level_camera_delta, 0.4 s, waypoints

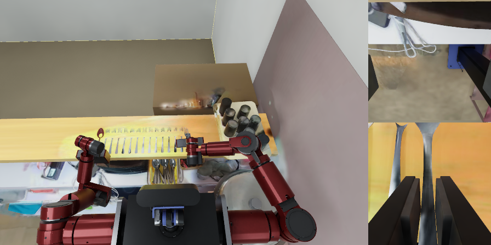R 27 1094 572, -5 91 42, 99 0 10, 11. L -481 1121 451, 0 100 -1, 100 1 2, 78. Camera 1380, 0 83 55, 100 0 0

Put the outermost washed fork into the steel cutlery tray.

R479490382498452505494 L500500500500500500499
